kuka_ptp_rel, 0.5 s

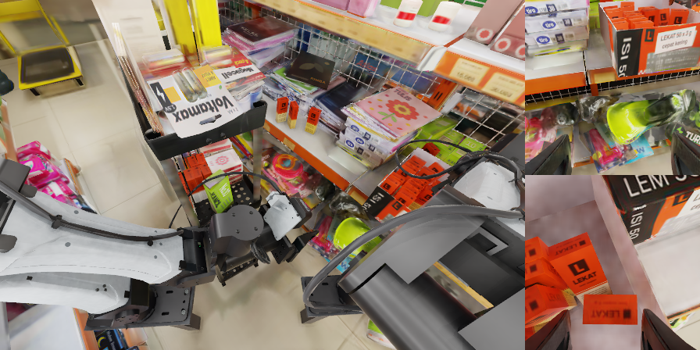R joints -56 60 41 -32 10 15, 138 -486 132, 21 -61 -77, -96 -28 -3, 44. L joints -76 76 18 43 -12 -3, 122 -119 130, 43 -87 -26, -90 -44 -1, 65. Camera -83 -7 546, 62 -6 -78, -5 -100 3

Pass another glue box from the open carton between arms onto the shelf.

R: PTP_REL {A1 -0.30, A2 4.05, A3 -0.05, A4 0.27, A5 -0.26, A6 -0.52}
R: GRIP(45.1)
L: GRIP(66.3)
